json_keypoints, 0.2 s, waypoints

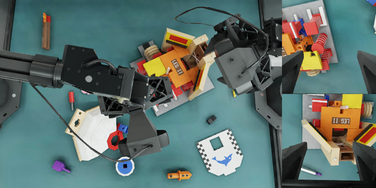R 23 -167 256, 2 40 -92, 84 49 23, 61. L -51 -1 204, 5 -16 -99, -24 96 -16, 70. Camera -158 14 784, 21 -3 -98, 0 -100 3
{"right": {"points": [20.6, -215.5, 366.3, -11.6, -187.1, 247.1, 56.8, -147.3, 265.8]}, "left": {"points": [-56.8, 18.0, 321.9, -61.8, 42.3, 196.2, -40.4, -43.8, 210.9]}}

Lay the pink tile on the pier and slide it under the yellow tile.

{"right": {"points": [20.7, -217.2, 362.8, -11.8, -190.1, 243.4, 56.6, -150.1, 261.6]}, "left": {"points": [-23.8, 25.3, 291.8, -44.2, 58.8, 169.7, 5.0, -16.7, 174.1]}}
